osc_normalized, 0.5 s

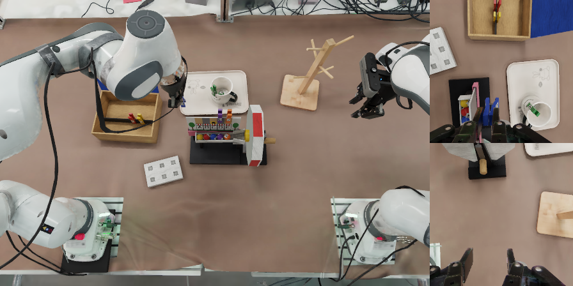R 328 -409 304, -5 22 -97, 99 -8 -7, 45. L 361 149 325, 11 -2 -99, 99 -4 11, 13. Camera -43 27 1046, 32 1 -95, 0 -100 -1

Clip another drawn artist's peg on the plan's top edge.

[0.000, 0.000, 0.000, 0.000, 0.000, 0.000, -0.05, -0.138, -0.304, 0.186, -0.016, -0.025, 0.014, 1.00]
